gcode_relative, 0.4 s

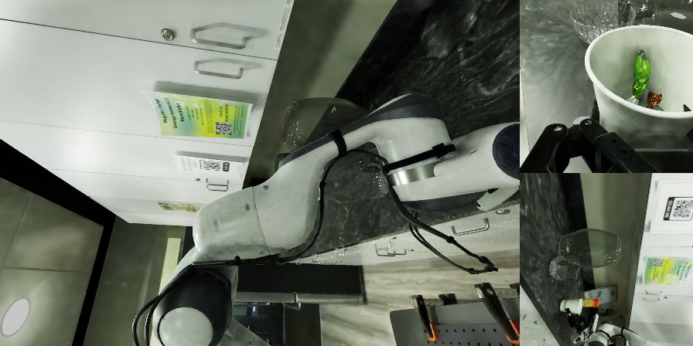R 476 -152 63, 48 77 -41, 85 -53 -1, 73. Camera 131 -597 552, 54 83 -13, 0 -16 -99

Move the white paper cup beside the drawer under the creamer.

G91 G1 X-24.9 Y39.4 Z5.5 A0.2 B-0.2 C-1.8 S74.0
